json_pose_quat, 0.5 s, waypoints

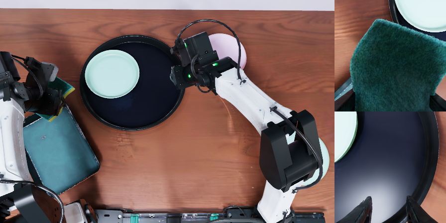R 429 -9 102, 37 39 -84, 41 -88 -23, 34. L 321 343 169, 39 -9 -92, -21 -98 1, 56. Camera 25 41 893, 34 -2 -94, 0 -100 2
{"right": {"position": [0.429, -0.009, 0.102], "rotation": [0.166, -0.942, -0.180, -0.229], "gripper": 0.034}, "left": {"position": [0.321, 0.343, 0.169], "rotation": [0.024, 0.974, -0.101, 0.203], "gripper": 0.056}}

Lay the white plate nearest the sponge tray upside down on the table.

{"right": {"position": [0.407, 0.087, 0.122], "rotation": [0.228, -0.946, 0.213, -0.090], "gripper": 0.028}, "left": {"rotation": [0.024, 0.974, -0.101, 0.202], "gripper": 0.018}}
